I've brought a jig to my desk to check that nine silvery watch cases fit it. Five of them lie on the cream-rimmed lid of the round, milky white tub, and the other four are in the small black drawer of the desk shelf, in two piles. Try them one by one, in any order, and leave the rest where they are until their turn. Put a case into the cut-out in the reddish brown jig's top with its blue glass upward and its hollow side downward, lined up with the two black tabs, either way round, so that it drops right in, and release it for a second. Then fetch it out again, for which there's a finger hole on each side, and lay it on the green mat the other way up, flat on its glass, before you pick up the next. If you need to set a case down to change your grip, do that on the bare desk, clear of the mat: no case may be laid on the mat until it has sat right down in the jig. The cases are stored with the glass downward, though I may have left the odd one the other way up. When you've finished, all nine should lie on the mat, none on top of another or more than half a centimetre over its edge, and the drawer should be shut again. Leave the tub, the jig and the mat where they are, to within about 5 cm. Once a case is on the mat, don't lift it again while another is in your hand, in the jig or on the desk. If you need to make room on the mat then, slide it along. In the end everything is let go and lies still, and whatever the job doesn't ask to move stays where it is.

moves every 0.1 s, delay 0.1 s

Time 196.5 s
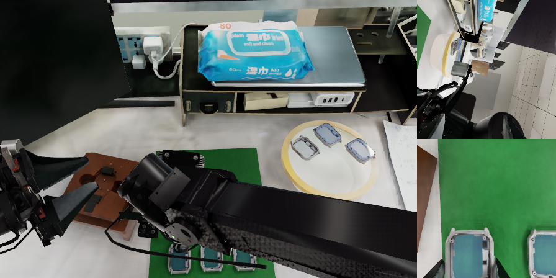C554 R486642318483590541598518501037 L460602317586509550497403523048

R512508496500498482490 L497500495
R512507496500499489490 L497499495
R509507498499500494490 L495499496501502500500
R508505499499500496490 L497499496
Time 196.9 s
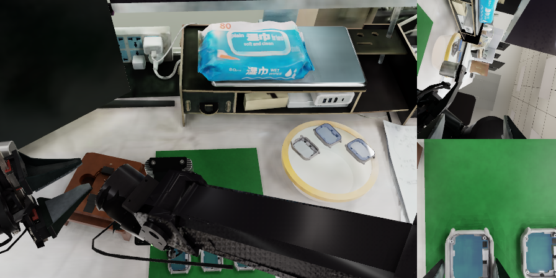C554 R487645318496591542600503503037 L458603316586509551497403524048

R508506498499500496490 L500498495
R507507498500499497490 L501498495
R507506498500499497490 L501499496
R507504498499500496490 L502499496
